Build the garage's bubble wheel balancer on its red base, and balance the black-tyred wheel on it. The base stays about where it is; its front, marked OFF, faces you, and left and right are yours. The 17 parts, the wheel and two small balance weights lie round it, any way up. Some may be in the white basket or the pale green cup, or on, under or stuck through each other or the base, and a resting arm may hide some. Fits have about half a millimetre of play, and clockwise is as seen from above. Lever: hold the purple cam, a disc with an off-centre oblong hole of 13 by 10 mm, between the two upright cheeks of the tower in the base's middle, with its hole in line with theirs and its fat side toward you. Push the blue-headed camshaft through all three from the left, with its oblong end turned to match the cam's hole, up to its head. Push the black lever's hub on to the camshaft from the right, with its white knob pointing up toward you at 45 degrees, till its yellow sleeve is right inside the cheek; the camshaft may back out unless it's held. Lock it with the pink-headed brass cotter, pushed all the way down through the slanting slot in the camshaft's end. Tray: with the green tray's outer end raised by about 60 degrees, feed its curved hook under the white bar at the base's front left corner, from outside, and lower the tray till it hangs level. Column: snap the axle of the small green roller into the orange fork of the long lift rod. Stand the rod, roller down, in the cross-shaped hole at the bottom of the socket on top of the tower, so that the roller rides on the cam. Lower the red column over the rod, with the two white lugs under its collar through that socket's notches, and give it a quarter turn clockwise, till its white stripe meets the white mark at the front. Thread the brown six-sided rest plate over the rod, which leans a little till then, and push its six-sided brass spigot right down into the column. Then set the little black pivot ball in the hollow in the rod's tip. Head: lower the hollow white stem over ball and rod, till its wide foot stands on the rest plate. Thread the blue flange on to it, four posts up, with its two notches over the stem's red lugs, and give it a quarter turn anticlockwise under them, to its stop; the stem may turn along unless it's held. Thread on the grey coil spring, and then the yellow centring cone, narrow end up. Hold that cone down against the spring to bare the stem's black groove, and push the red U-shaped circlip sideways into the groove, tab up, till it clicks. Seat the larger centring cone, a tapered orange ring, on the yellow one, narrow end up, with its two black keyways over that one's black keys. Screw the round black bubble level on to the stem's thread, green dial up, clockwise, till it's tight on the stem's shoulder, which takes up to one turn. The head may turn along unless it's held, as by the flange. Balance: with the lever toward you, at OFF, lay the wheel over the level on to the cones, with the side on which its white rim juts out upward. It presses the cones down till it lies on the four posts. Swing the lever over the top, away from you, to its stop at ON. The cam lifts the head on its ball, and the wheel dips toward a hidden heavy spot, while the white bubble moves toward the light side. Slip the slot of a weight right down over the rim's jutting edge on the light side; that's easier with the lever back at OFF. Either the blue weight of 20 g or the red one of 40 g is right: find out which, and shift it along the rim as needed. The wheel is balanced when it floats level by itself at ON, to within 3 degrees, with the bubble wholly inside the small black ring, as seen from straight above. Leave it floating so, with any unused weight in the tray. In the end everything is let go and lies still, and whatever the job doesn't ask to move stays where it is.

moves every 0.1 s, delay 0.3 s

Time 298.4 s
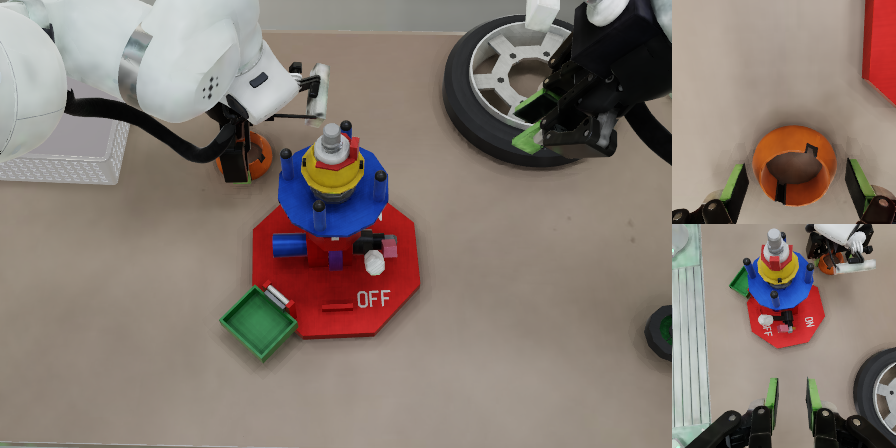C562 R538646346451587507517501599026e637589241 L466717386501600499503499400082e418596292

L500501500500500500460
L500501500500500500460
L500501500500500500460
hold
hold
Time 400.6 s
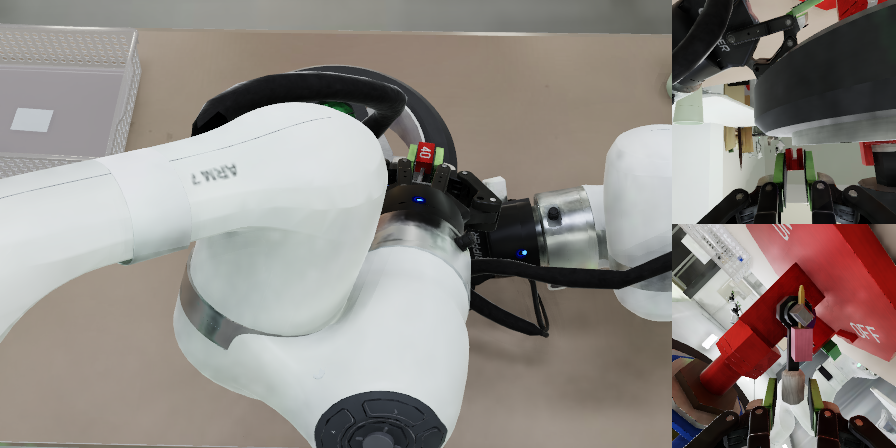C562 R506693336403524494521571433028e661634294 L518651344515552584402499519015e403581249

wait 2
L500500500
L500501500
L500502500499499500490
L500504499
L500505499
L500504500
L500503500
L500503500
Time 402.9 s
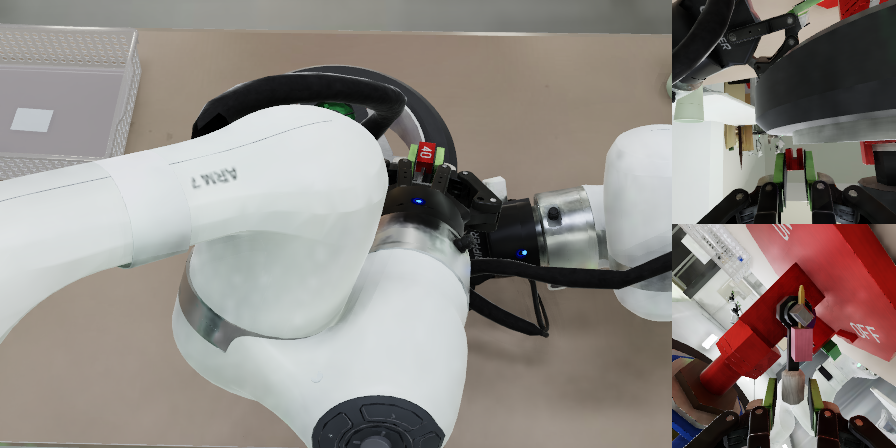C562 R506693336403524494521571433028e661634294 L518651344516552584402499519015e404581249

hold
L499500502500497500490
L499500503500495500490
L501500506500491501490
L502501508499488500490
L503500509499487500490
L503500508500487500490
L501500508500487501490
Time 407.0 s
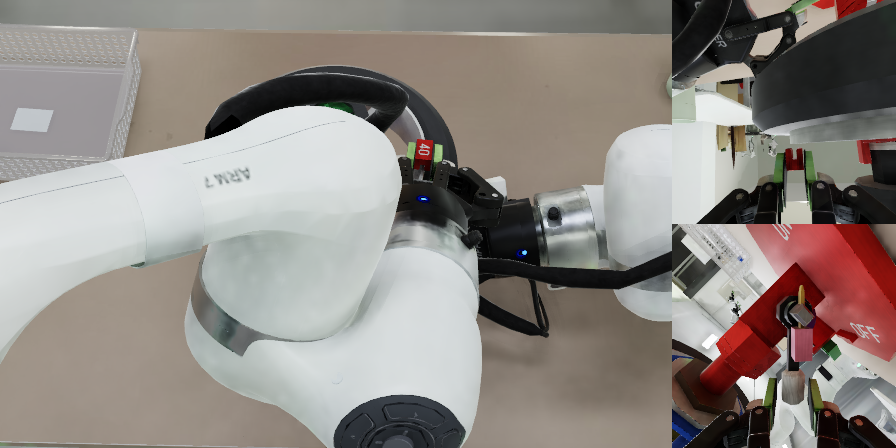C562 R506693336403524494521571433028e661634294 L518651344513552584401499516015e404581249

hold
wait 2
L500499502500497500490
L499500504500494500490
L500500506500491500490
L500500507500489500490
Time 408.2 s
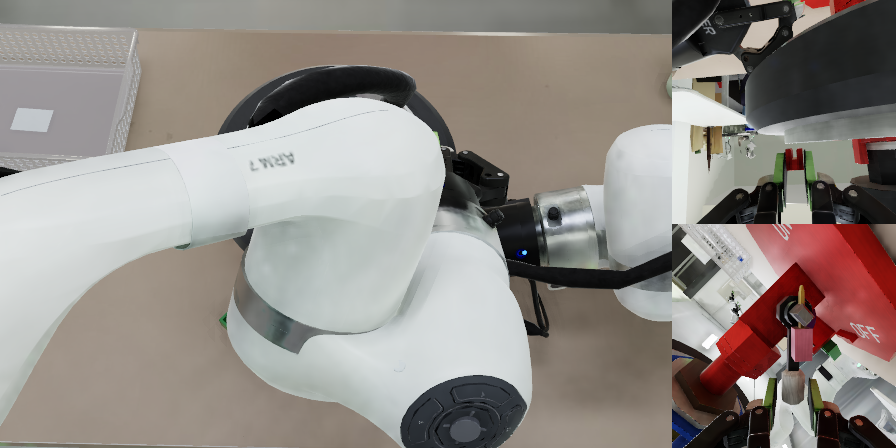C562 R506693336403524494521571433028e661634294 L516651349497553585400499497015e410582255

L499499509499488500490
L498499509500487500490
L499500507500487500490
L499500507500488500490
L498499508499488500490
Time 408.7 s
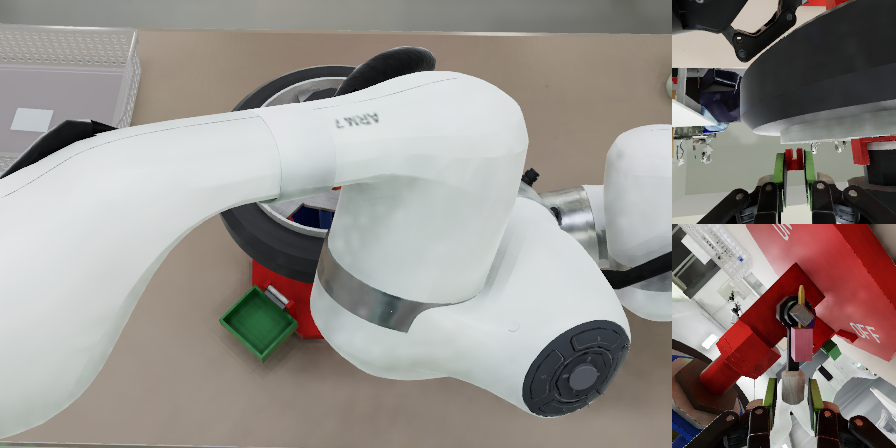C562 R506693336403524494521571433028e661634294 L515651354475553581404499472015e421586264

L499500508499487500490
L500500508500487500490
L500499508500487500490
L499499507500487500490
L499499507499488499490
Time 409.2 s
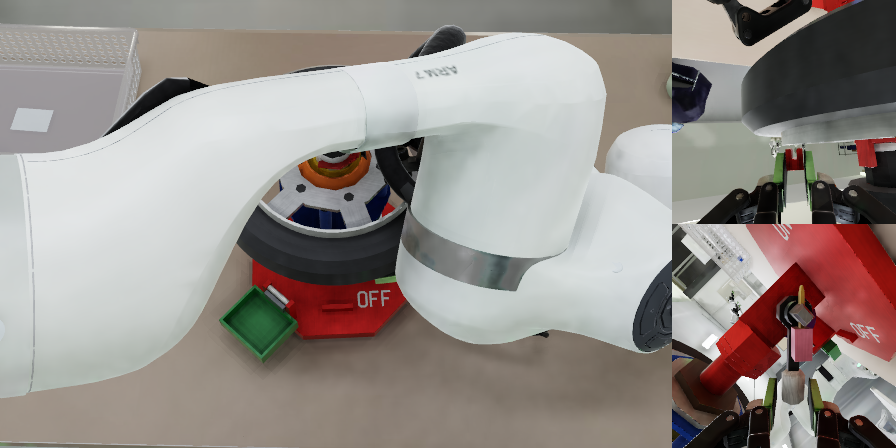C562 R506693336403524494521571433028e661634294 L514652358457553573413498450015e431593272

L500500506500489500490
L499499504500493500490
L501500502500495500490
L500500502500497500490
L500502502
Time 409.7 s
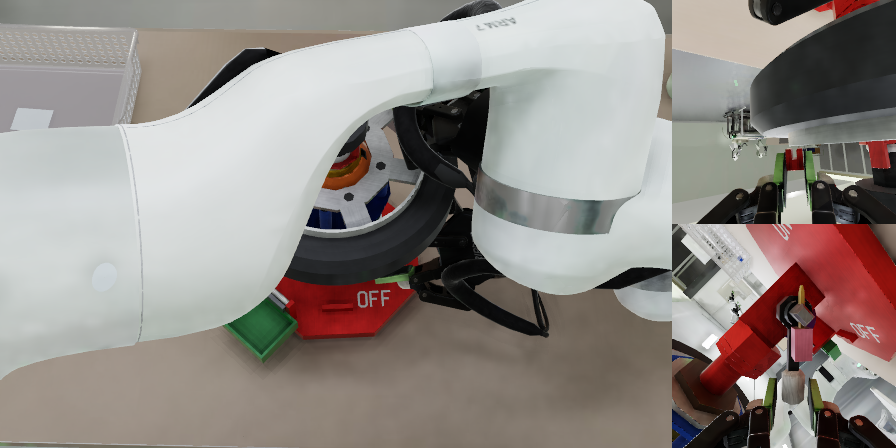C562 R506693336403524494521571433028e661634294 L513652362445553564423498436015e439599278

L500505500
L499503499
L500502499
hold
hold
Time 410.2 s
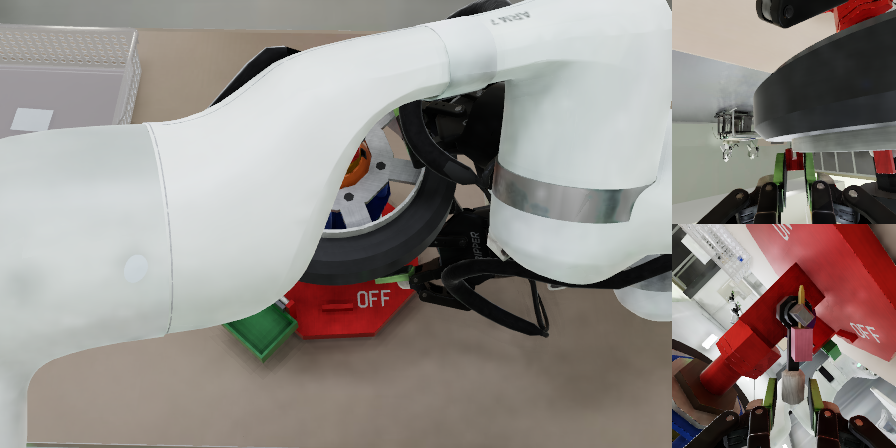C562 R506693336403524494521571433028e661634294 L513653362443553563425498434015e441601279

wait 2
L500500498500502499490
L500499497500505499490
L501498493500511500490
L501499490500516501490
L501499487501518500490
L500498487501519500490
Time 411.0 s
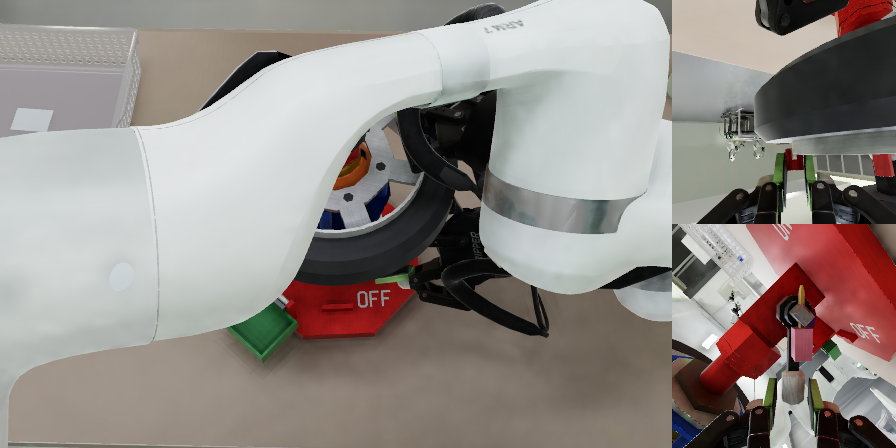C562 R506693336403524494521571433028e661634294 L514653361449554567420498440015e437597276

L500498488501519500490
L500498488501519500490
L500499487501518501490
L501499487501518501490
L501499488501518500490
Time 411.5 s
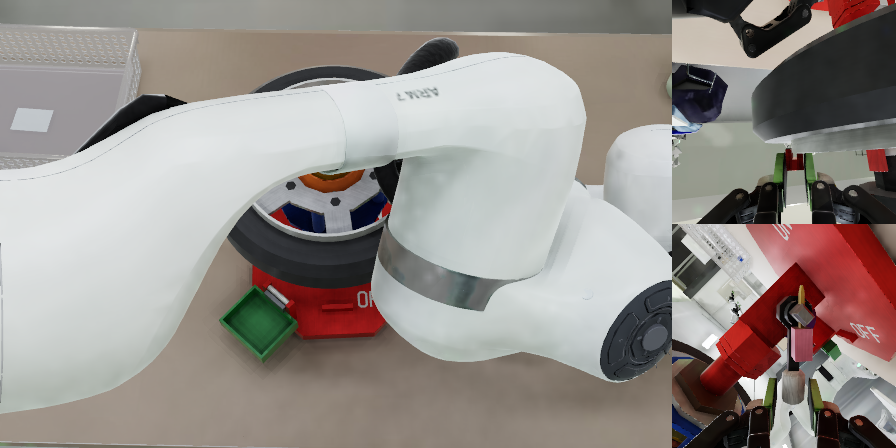C562 R506693336403524494521571433028e661634294 L516652353478553582403499475015e421586264

L501499490501516500490
L499499494501511500490
L502499495500510500490
L503499495500510501490
L501498495501510500490
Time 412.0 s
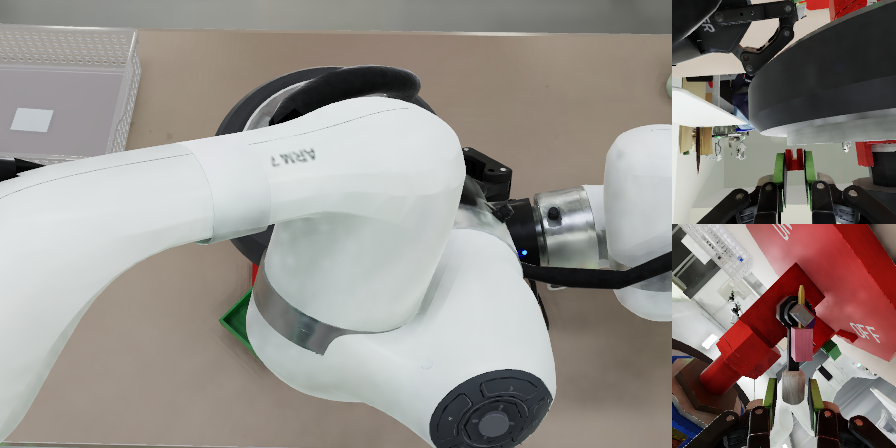C562 R506693336403524494521571433028e661634294 L516652347499552585400499500015e409582254

L501499495501508500490
L501499496501507500490
L501498497501506501490
L501499498501504500490
hold
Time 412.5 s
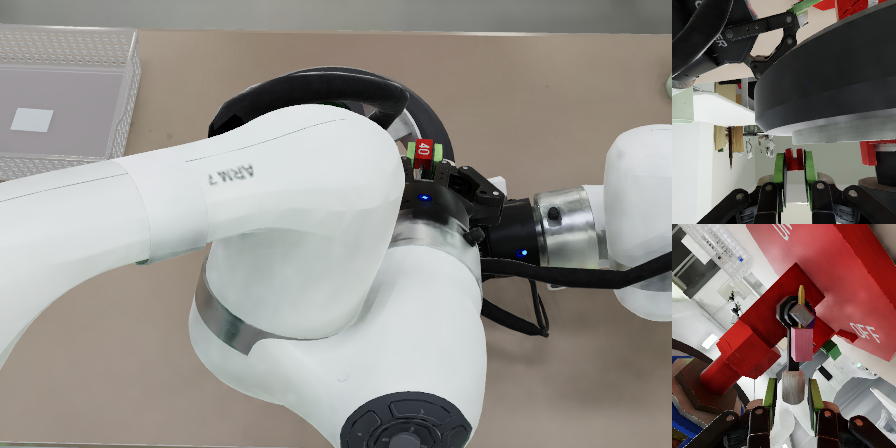C562 R506693336403524494521571433028e661634294 L518651344513552584401499516015e404581250

hold
hold
hold
hold
hold
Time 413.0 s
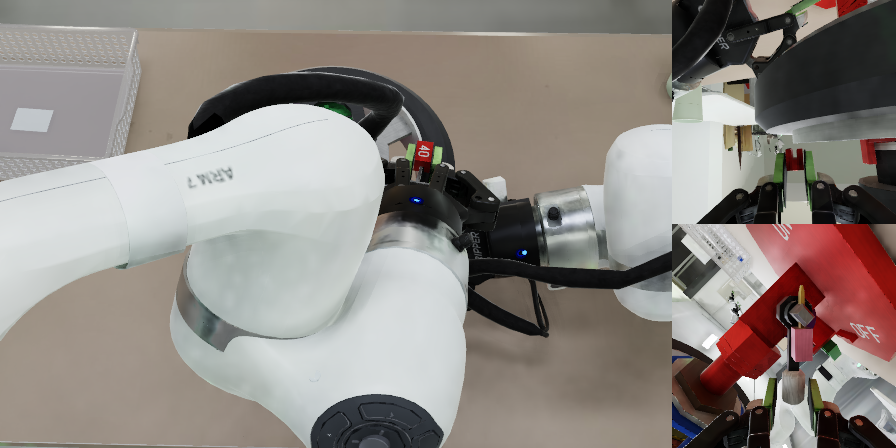C562 R506693336403524494521571433028e661634294 L517651344515552584402499518015e403581248

L500499497499502501490
L498499495499505501490
L494498491499509500490
L491499488498513500490
L491500487499516500490
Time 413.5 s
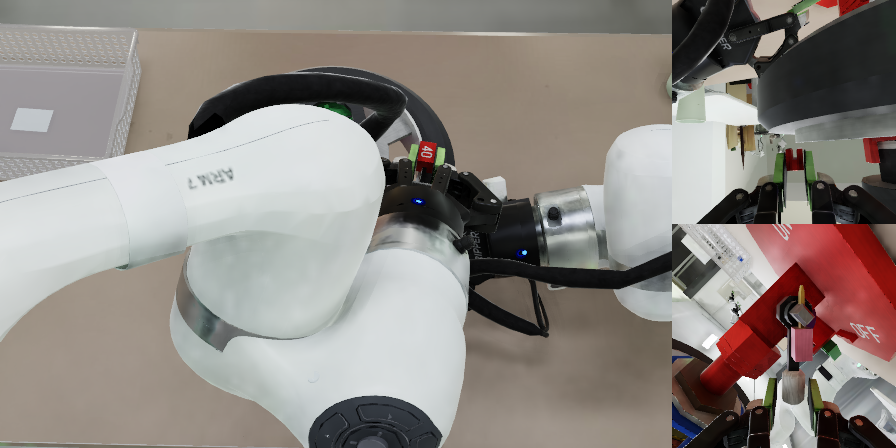C562 R506693336403524494521571433028e661634294 L518651343518552583402498522015e401581247

L492501488500517500490
L494502491500514500490
L495501494500510500490
L498500497500505500490
L498500499
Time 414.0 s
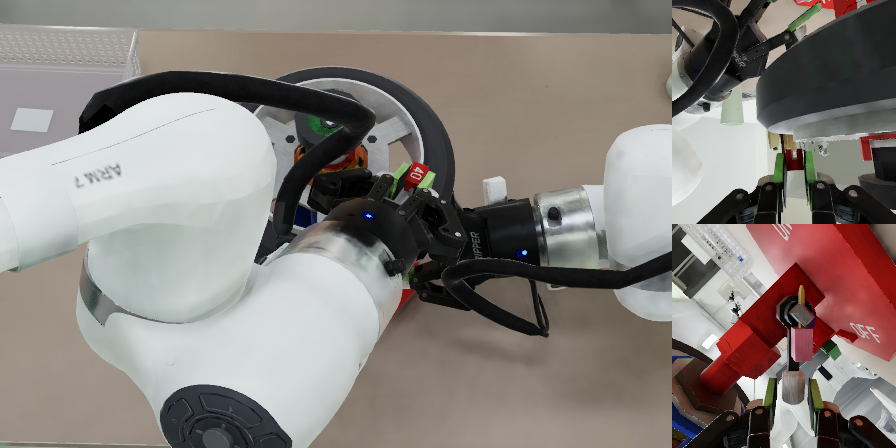C562 R506693336403524494521571433028e661634294 L515651337539553575412499547015e394581241

hold
hold
hold
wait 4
L500501499
hold
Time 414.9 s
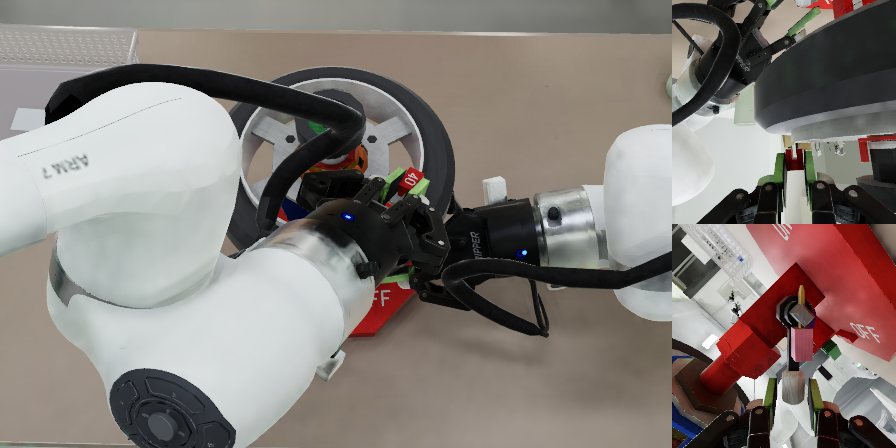C562 R506693336403524494521571433028e661634294 L514651336543553573414499551015e392581240

L500502500500500502490
L501503501
L501504500
L502505500
L501504501
L501505501
L501505500
L501506501
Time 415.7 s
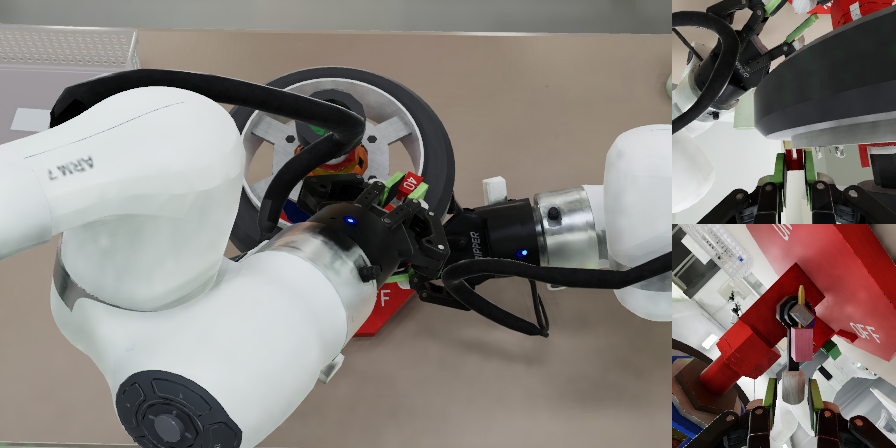C562 R506693336403524494521571433028e661634294 L514653336541554573414498551015e392581241

L501506501
L501506501
L501504500
L501503500
hold
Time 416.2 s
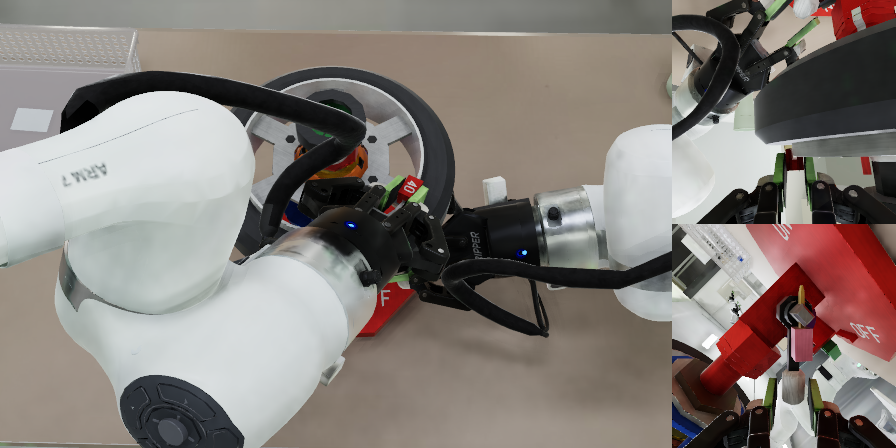C562 R506693336403524494521571433028e661634294 L514654336542554573414498551015e393581241

hold
hold
hold
hold
hold
hold
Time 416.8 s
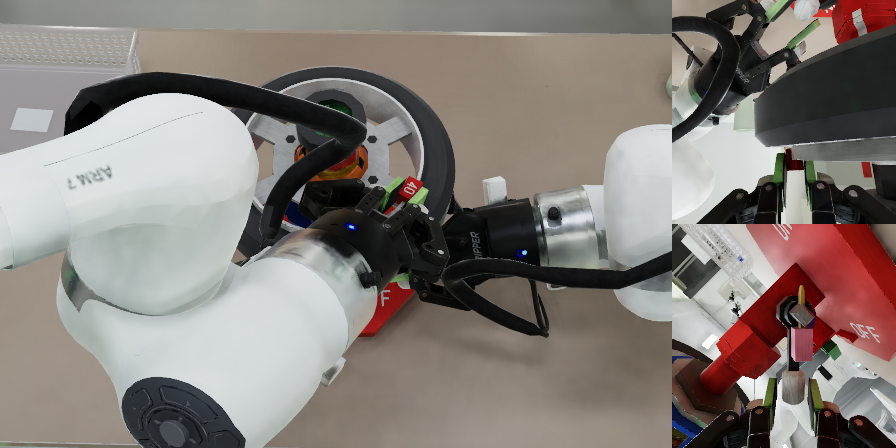C562 R506693336403524494521571433028e661634294 L514655336542554573414498551015e393581241

hold
hold
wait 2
L499500500499500501514
L499500500499500501514
L499500500500500501514
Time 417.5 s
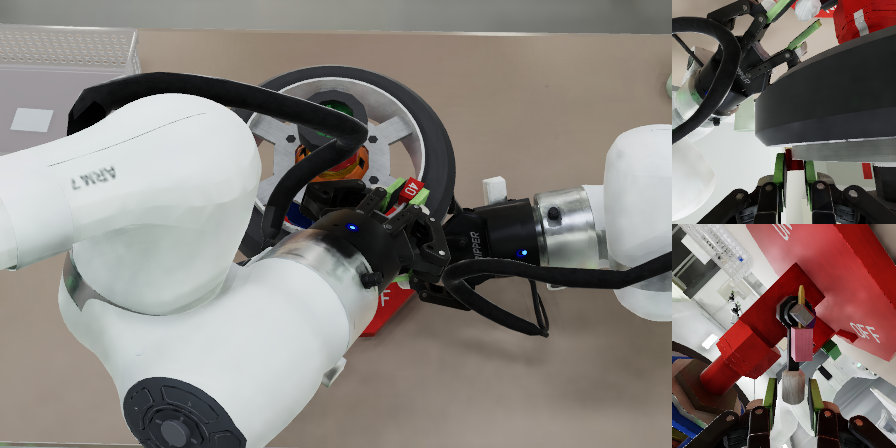C562 R506693336403524494521571433028e661634294 L515655336542554573414498551015e394581241

L500498500501500500507
L501496500
L500498500
hold
hold
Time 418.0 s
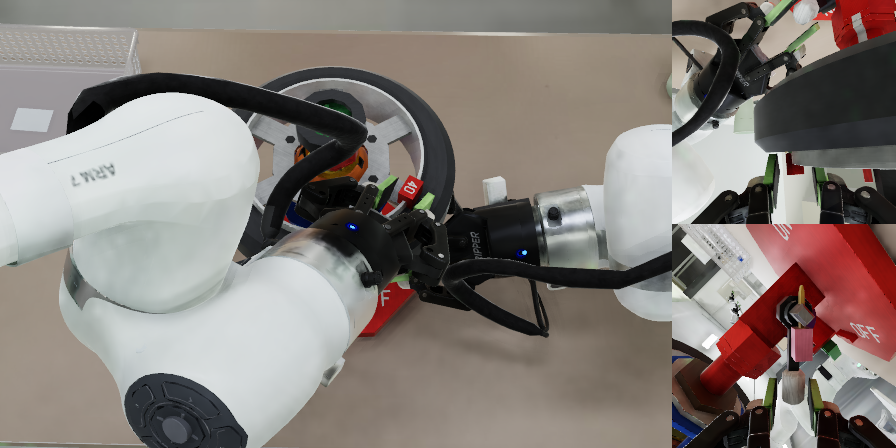C562 R506693336403524494521571433028e661634294 L514655337541555573414497551029e393581241

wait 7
L498497495
L496494491
L488487484499498499500
L481483481497496498500
L472483484494489495500
L467486490491483492500
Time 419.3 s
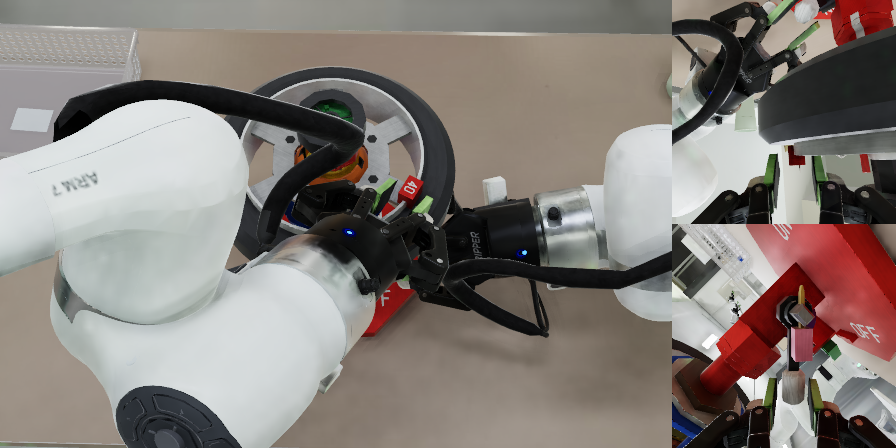C562 R506693336403524494521571433028e661634294 L511651332540555573413499549029e388582237

L465491498489479491500
L464492504489478490500
L461495512490477490500
L460497515490477490500
L460499519490477491500
